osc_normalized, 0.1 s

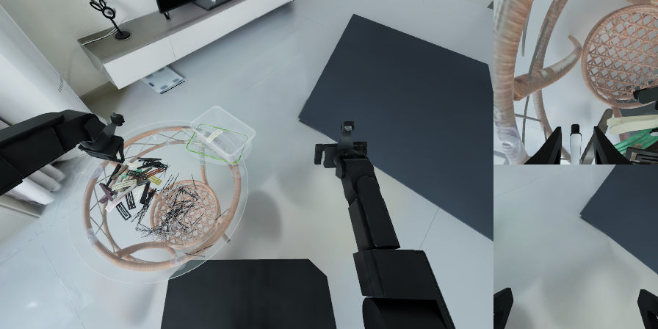R 605 -275 56, 83 -10 -54, -3 -99 14, 99. L 571 426 30, 1 -1 -100, -23 -97 1, 24. Base. Camera 224 25 582, 51 -2 -86, -1 -100 2

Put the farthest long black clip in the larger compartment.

[0.000, 0.000, 0.000, 0.000, 0.000, 0.000, -0.98, -0.009, 0.004, -0.016, 0.000, 0.000, 0.000, 0.53, 0.000, 0.000, 0.000]
